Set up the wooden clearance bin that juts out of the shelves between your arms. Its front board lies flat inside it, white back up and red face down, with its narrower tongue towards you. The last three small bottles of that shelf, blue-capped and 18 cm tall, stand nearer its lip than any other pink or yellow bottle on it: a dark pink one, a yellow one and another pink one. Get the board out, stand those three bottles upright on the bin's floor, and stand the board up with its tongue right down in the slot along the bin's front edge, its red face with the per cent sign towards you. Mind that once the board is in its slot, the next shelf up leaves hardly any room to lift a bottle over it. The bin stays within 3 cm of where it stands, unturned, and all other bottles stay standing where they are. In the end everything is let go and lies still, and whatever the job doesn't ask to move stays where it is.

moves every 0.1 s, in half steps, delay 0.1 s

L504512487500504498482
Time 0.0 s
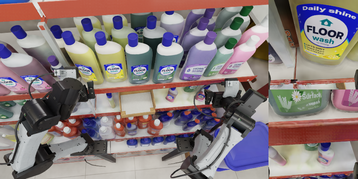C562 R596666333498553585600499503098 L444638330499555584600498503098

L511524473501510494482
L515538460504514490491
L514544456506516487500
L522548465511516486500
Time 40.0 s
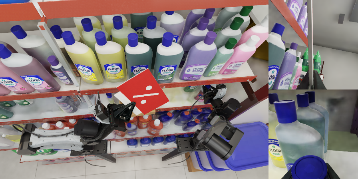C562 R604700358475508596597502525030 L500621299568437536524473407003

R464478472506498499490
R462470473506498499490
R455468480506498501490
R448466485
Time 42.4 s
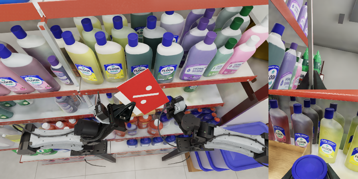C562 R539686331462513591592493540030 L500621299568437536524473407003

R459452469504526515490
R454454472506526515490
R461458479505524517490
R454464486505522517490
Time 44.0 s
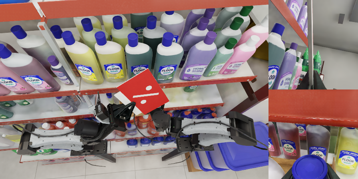C562 R517684341473510596596497527030 L500621299568437536524473407003

R487484526
R488488522
R490490521
R490492521
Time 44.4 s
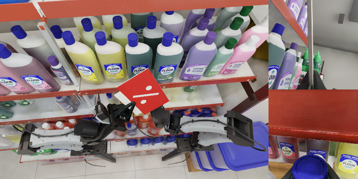C562 R516684344473509596596497527030 L500621299568437536524473407003

R489494518
R489498514
R490504512
R490504509
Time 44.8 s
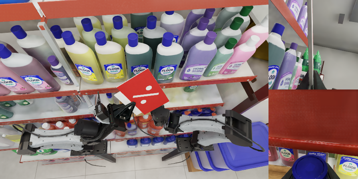C562 R516684346474509596596498527030 L500621299568437536524473407003

R491504507
R493504505
R493504505
R493504505
R493504505
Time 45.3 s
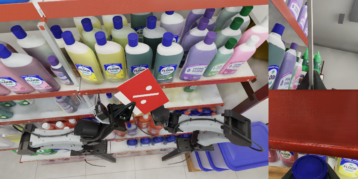C562 R516684346474508596596498527030 L500621299568437536524473407003

R493504505
R495504503
hold
hold
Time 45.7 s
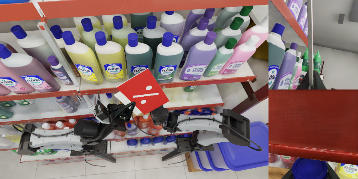C562 R515684347474508596596497526030 L500621299568437536524473407003

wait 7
R500502498500500502516
R500502498500500502517
R500502498500500500515
hold
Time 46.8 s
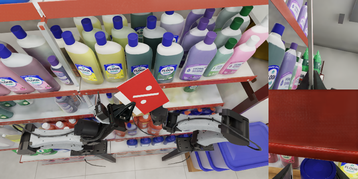C562 R515684347475508596597498526045 L500621299568437536524473407003

hold
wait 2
R505496485 L498492500499504496498
R507492471 L494484499498508489498
R516486452 L490474498495512483498
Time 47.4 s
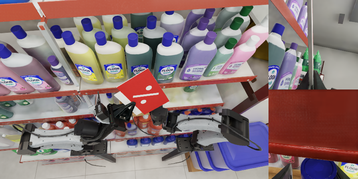C562 R515685346474509596596497526045 L499620299567436536523472407003

R523478435 L491468494493516479498
R533466426504496513500 L491466494493516479498
R537458425506490523500 L493466495495516481498
R535468447505494519500 L491466494496514485498
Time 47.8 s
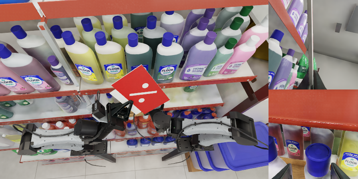C562 R517681334467507594594499533045 L498618299563431535516467407003

R530462454504486523500 L489464494496512485498
R528456454506478525500 L487460494497512483498
R527442450507470532500 L485458493499510484498
R519438450509464532500 L487462494500508486498
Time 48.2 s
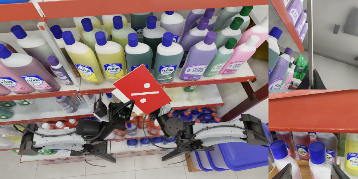C562 R522674327458499591590513542045 L499618299563430534511465407003

R512440451511462528500 L487466496502506488498
R508442451512458526500 L489468496502504490498
R506442450514458527500 L487468494502504490498
R505440448515456529500 L489468494502504490498
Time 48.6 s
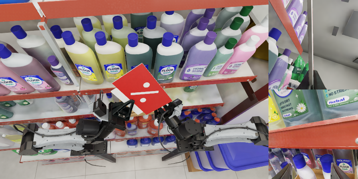C562 R525663321444486582577528558045 L499616299562429534510464407003

R505442446515456529500 L489474494501504492498
R505442444518456527500 L494486497
R507440444517456529500 L498496498
R508438442517454531500
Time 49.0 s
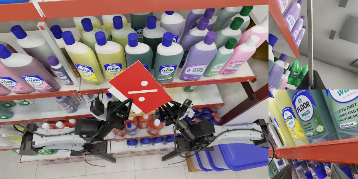C562 R528654314433469568559535573045 L497613298560427532507465407003

R510436443515454533500
R514436442515454533500
R518434444514456535500
R520430444514456535500
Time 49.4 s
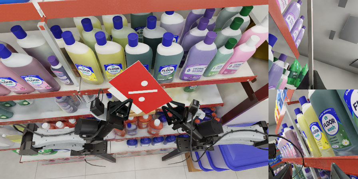C562 R530643306428453550534539586045 L497613298560427532507465407003

R517430448515456533500
R517430450513458531500
R515442460510468526500
R512440466508472522500
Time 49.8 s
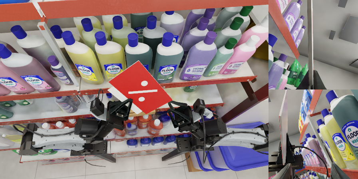C562 R532636300428440534512537592045 L497613298560427532507465407003

R508440475509478520500
R508440479507480517500
R507450483506484515500
R506456487506488513500
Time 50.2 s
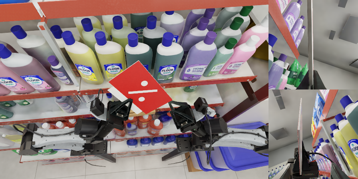C562 R531630298429435526501536593045 L497613298560427532507465407003

R506458491504490511500
R503460494505492509500
R505458495504494511500
R505458495504494511500
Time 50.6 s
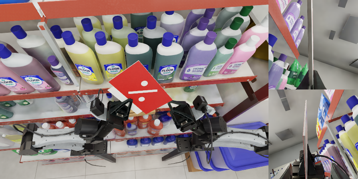C562 R530628298429433523497535594045 L497613298560427532507465407003

R505460495505494509500
R509464495503496509500
R513468494503498509500
R515472496503498509500
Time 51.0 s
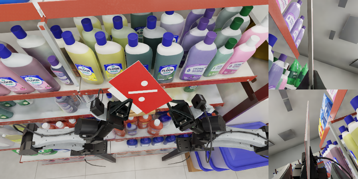C562 R528626298429433521495535594045 L497613298560427532507465407003

R515472496503500509500
R515472496503500509500
R515474496503500509500
R513478496503500507500
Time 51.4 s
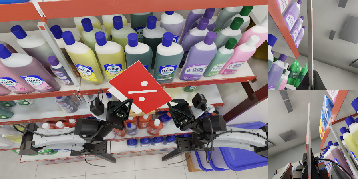C562 R529624297431431521494534594045 L497613298560427532507465407003

R507488497
R504494499
hold
hold
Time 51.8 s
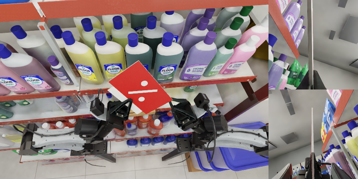C562 R530623297432430520493533594045 L497613298560427532507465407003

hold
R489488504499502504500
R474478508499502508500
R457474513497502508500
R447480515495504503500
R455478515
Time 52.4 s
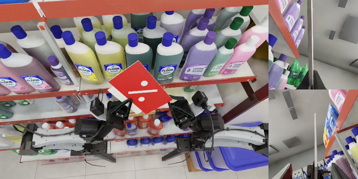C562 R525618298436426520492532594045 L497613298560427532507465407003

R467474515
R480478509498502500494
R486482508498502502494
R487492506496502499491
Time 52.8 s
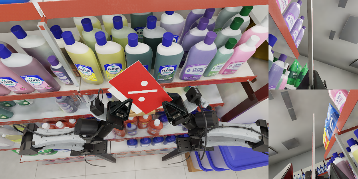C562 R521613299437425520492532594040 L497613298560427532507465407003

R489498506496502497494
R493502505496502497478
R493506505496502497481
R495504505496502497490
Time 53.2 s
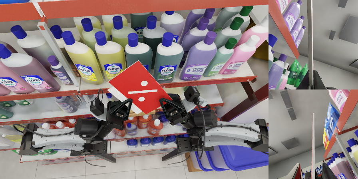C562 R519613300436426520492533594017 L497613298560427532507465407003

R495504505
R495506505
R497504504
R497504504498502500483
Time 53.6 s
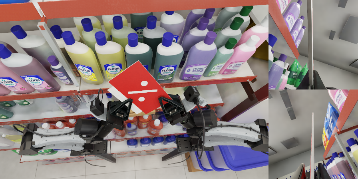C562 R519613300436426521493533594016 L497613298560427532507465407003

R497504504498502500483
hold
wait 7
L500500500500500500533
L500500500500500500533
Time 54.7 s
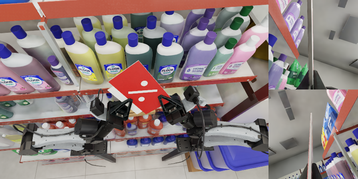C562 R519613301436427523494534594003 L497613298560427532507465407014

L500500500500500500520
R501498494
R501498494
R501498494
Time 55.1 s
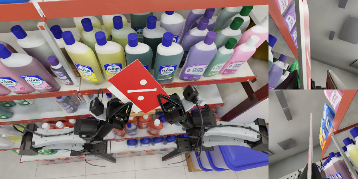C562 R518614302436427524495535593003 L497613298560426532506465407034

R501498494 L487522492
R501498494 L472542485
R501498494 L461568481499498504500
R501498496 L465588480498494512500
R501498496 L484574487500494512500
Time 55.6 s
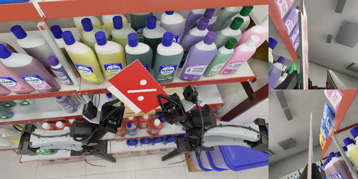C562 R518614301436427524494535593003 L489618295558424531504464407034

L488578508495484519500
L490588523491476527500
L496588522491478527500
L495588532489472529530
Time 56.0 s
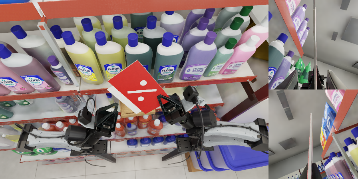C562 R518613301436427523494535594003 L483626296559429539513461409034

L500596538486468534530
L503580533489474529514
L500580536489472529500
L501590541488470533500
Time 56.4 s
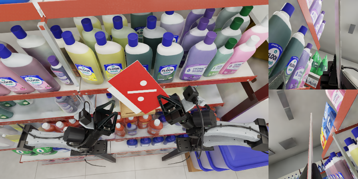C562 R518613301435427523494535594003 L482635301560438551528457414064

L496602548485464538500
L491604551483462538500
L489604553483460538500
L487604553481460537500
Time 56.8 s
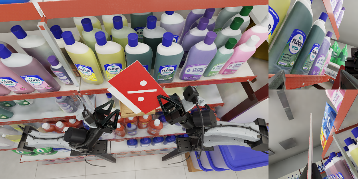C562 R518613301436427523494535594003 L480647308560453565548457424064

L485604552481460539500
L481604552481460537500
L477602551483460538500
L477602549483460538500
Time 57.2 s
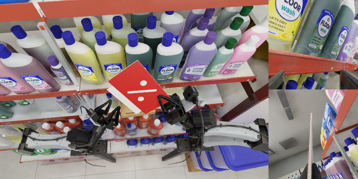C562 R518613301436427523494535594003 L478660316553471580569461439064

L474600544484460536500
L473602542482460533500
L473606540482460535500
L473608540481460537500
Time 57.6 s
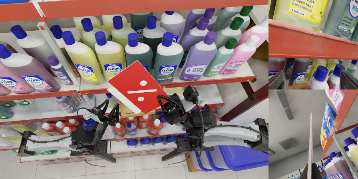C562 R518613301436427523494535594003 L474671322540485591585470458064

L469608537482462535500
L465606537482462533500
L464600534482462532500
L466592531485466528500
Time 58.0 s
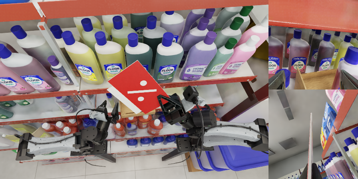C562 R518613301436427523494535594003 L470685328523500597596485477064

L472572520489474518500
L473564516491480515500
L473562516491482515500
L475560516491482517500
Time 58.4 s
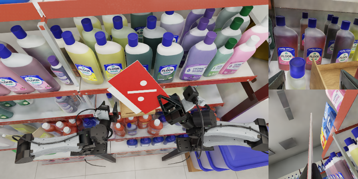C562 R518613301436427523494535594003 L467691331512505599599490488064

L480554511493486517500
L482548509494490513500
L480544509494490511500
L480546509494490511500
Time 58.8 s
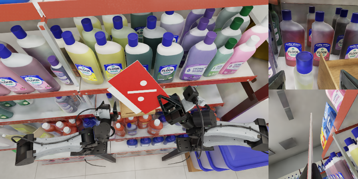C562 R518613301436427523494535594003 L465695333506508599600493494064

L484548509494492513500
L484548509494494513500
L487542506494496511500
L489536502494498509500
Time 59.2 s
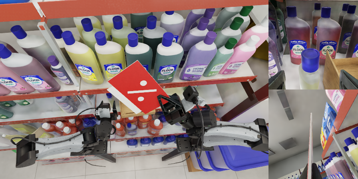C562 R518613301436427523494535594003 L464697335502510599600496498064

L492534501496500510500
L494532499496500510500
L494532499496500510500
L494532499496500511500
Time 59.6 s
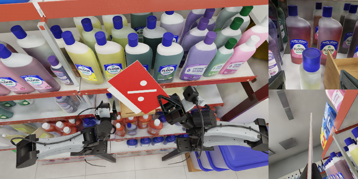C562 R518613301436427523494535594003 L463698335502510599600496499064

L494524499497500508500
L496514499
L498506500
L498504500
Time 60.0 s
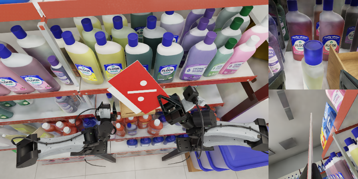C562 R518613301436427523494535594003 L463701335502512599600499499064

hold
hold
hold
hold
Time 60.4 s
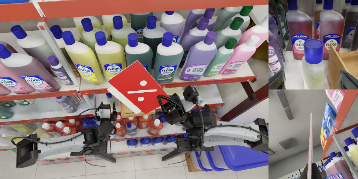C562 R518613301436427523494535594003 L463701335501512599600500499064

L501498516
L503498533
L506500546
L512506549498508510500
L515508533498510512500
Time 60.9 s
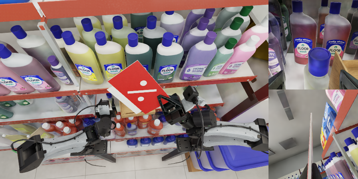C562 R518613301436427523494535594003 L461700342497511599600495504064

L517508529498512510500
L516504527499510508500
L512502522499508506500
L513498518499508504500
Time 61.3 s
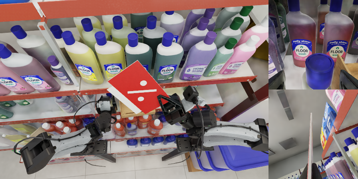C562 R518613301436427523494535594003 L462704346499513599600500501064

L513492518502506502500
L511488516
L512486512
L513482508504504499480
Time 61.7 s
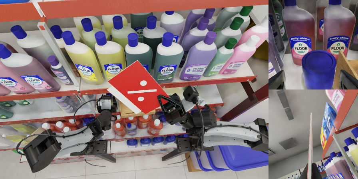C562 R518613301436427523494535594003 L462705348500515599600502500064

L511480506504504499480
L511480506504502499490
L509480506
L509480506
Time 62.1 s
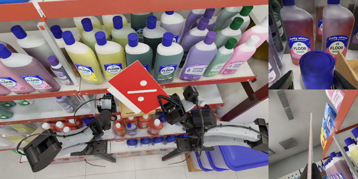C562 R518613301436427523494535594003 L462705348501515599600502499045

L509480506
L507482505505502497460
L506488503502502498460
L504494503500500498470
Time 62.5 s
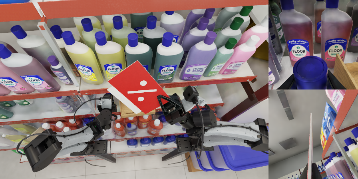C562 R518613301436427523494535594003 L463704349501514599600502498030

L502492502500500498471
L502492502501500496471
L500490498
L501484494
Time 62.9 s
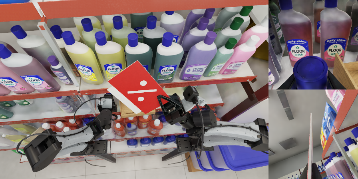C562 R518613301436427523494535594003 L463704349502514599600503498030

L500480490
L500476488503498494490
L502476490505498493490
L499478496505496493490
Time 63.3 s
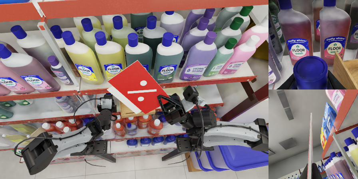C562 R518613301436427523494535594003 L464703348503515599600503497030

L496484497505494495490
L496486497505494495490
L496486497503496494490
L496488499503496494490
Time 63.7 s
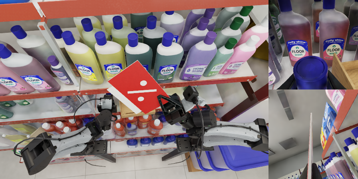C562 R518613301436427523494535594003 L464702347502514599600503497030

L496488499503496494490
L498492500
L500494500
hold
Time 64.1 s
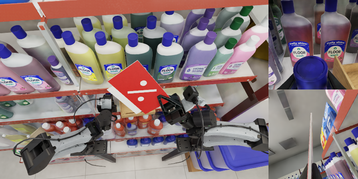C562 R518613301436427523494535594003 L463701347501513599600501499030

hold
hold
hold
L505486485504504501490
L511470471506508501490
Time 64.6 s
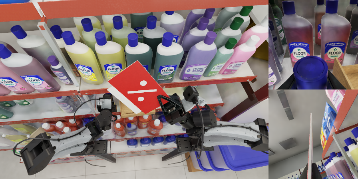C562 R519613301436427523494535594003 L464700347501512599600500499030

L513452458506512503490
L514444454505512505490
L515440446502514502490
L515448438498516502490
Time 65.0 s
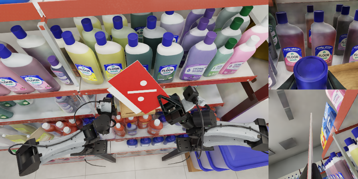C562 R519613301436427523494535594003 L468691338512511599599501488030

L506466454498510500490
L504468452499510496490
L504472442498514498490
L505478444498516498490
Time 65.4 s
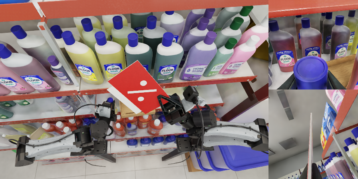C562 R519613301436427523494535594003 L471686328525513596597504475030

L511472445499516492490
L522472445499516494490
L523478451501514496490
L540484470501508494490
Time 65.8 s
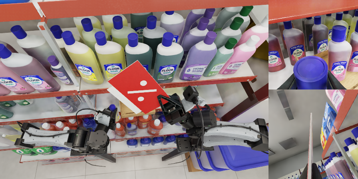C562 R519613301436427523494535594003 L476681317540513591591501459030

L556492483501504496490
L550502490
L549512500504504513490
L549514512504504513490
